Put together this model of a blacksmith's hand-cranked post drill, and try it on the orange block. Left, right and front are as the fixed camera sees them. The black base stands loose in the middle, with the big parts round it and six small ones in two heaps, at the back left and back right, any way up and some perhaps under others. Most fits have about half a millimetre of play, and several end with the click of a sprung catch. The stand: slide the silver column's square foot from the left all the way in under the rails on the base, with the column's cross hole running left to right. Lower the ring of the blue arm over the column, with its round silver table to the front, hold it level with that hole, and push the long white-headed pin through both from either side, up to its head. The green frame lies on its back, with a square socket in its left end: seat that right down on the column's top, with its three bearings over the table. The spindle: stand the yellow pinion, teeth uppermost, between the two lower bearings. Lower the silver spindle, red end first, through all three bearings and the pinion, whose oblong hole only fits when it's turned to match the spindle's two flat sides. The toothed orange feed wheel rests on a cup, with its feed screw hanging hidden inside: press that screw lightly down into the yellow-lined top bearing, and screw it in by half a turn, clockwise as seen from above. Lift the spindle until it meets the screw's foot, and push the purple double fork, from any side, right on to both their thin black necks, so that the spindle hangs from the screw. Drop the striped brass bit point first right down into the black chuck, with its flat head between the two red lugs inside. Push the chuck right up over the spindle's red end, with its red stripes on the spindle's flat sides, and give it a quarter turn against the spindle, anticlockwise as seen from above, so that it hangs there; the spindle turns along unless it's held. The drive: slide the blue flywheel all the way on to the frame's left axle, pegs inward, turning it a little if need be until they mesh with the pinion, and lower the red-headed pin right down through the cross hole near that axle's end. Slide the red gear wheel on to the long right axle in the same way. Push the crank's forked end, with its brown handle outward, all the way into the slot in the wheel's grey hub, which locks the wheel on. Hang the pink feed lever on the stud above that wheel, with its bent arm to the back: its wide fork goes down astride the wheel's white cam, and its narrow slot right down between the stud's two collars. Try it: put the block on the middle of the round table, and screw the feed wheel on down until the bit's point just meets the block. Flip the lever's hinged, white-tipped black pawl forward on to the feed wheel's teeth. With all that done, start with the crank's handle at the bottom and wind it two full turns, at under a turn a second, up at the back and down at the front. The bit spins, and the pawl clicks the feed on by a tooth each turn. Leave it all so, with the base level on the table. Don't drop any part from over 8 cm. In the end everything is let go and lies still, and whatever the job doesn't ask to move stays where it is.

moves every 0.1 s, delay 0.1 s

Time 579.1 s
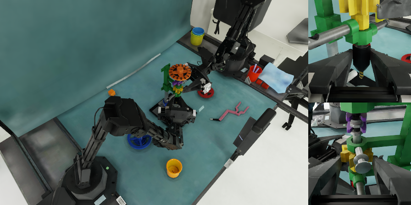C554 R524664385418518445444500583038 L524676386503497600600501497022

R503500498501503500500 L499502499499479499490
R503501498 L498502499499479500490
R503501498501502500500 L497502500499479500490
R503501498 L497501501499479500490
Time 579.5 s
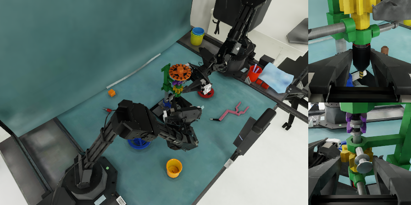C554 R524664385416518448447500585038 L524676385480497598598501520022

R503500498500501500500 L497501501500480499490
R503501498501501500500 L496502502499481499490
R502501499501502500500 L498498502500486499490
R501499500 L501497501500490498490
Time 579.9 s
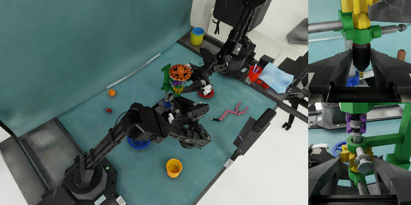C554 R524664385415518451450500587038 L523676385456497590590500544022

L501496501500494498490
R502501499 L501496501501497499490
L501496501
L501495501
